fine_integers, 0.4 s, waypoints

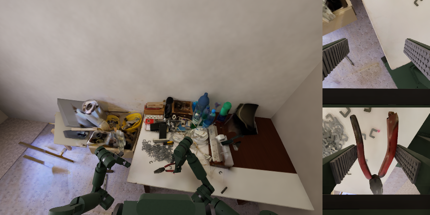R 387 -79 114, -4 17 -99, -98 -22 0, 64. L 415 277 111, 23 -20 -95, -49 -87 6, 85. Camera -40 20 1185, 69 0 -72, 2 -100 2
38674,-7875,11450,-23641,18942,2085,6357,41534,27748,11096,28789,-7452,4190,8520

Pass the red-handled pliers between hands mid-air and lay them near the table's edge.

38670,-7879,11448,-23641,18945,2075,4010,37171,4186,14392,22666,-17021,4861,8520
